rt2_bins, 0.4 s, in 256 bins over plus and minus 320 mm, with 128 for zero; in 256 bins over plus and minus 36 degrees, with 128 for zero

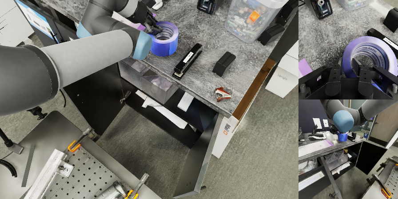R 818 120 95, 52 -37 -77, -58 -81 0, 22. Camera 319 -217 713, 35 26 -90, 60 -80 0

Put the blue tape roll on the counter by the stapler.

0 129 128 121 128 128 128 255
